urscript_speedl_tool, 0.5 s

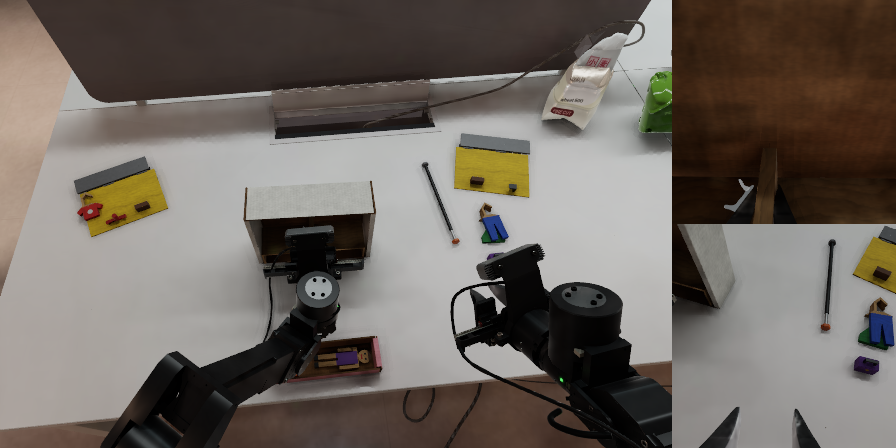R 208 577 226, -26 62 74, 94 0 33, 27. L -47 688 382, -8 17 98, 100 0 8, 8. Camera 748, 0 86 51, 100 0 0

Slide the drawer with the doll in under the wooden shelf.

speedl(in_tool([0.000, 0.000, 0.000, 0.00, 0.00, 0.00]), a=5) # right
rq_move(180) # right
speedl(in_tool([0.001, 0.001, 0.000, 0.00, 0.00, 0.00]), a=5) # left
rq_move(181) # left
